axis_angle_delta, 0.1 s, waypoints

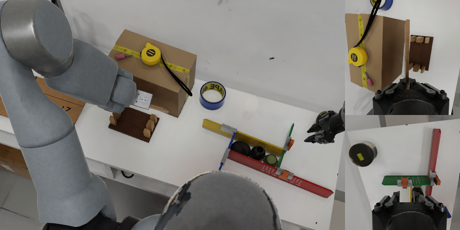R 522 -193 166, 3 33 -94, -100 7 0, 30. L 423 361 231, 39 21 -90, -92 -3 -40, 7. Camera -80 18 1300, 42 15 -90, 34 -94 0

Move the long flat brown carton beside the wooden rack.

right position: 0.1 0.1 0.0; rotation: 0.61 0.75 0.26 0.2; gripper: 3.0
left position: 1.1 -0.8 0.5; rotation: 0.05 0.96 -0.28 2.1; gripper: 0.0
